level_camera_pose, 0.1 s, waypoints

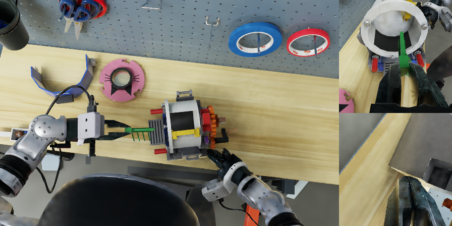R 104 785 81, -56 61 57, -45 -80 41, 0. L -99 672 119, 92 39 6, 3 7 -100, 10. Camera 811, 0 97 23, 100 0 0
R526696270444561557455420541000 L475668280592539506503507400010

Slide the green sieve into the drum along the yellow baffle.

R522695270440558556458418539000 L475668280592539506503508400000
